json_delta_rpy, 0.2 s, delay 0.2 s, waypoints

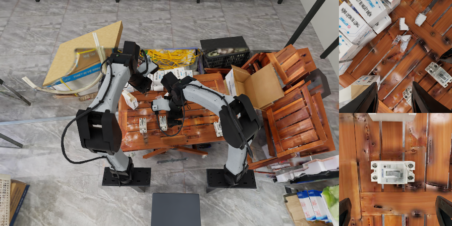R 263 49 83, -7 30 -95, 99 14 -2, 97. L 359 156 186, 28 -23 -93, -63 -77 0, 39. Camera -136 36 883, 46 1 -89, 2 -100 0

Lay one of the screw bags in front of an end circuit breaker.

{"right": {"position": {"x": -4.2, "y": -62.2, "z": 18.6}, "rotation": {"roll": 1.7, "pitch": -0.7, "yaw": -0.6}, "grip": 1.00}, "left": {"position": {"x": 15.5, "y": -17.7, "z": -21.4}, "rotation": {"roll": 3.1, "pitch": 0.9, "yaw": -4.7}}}
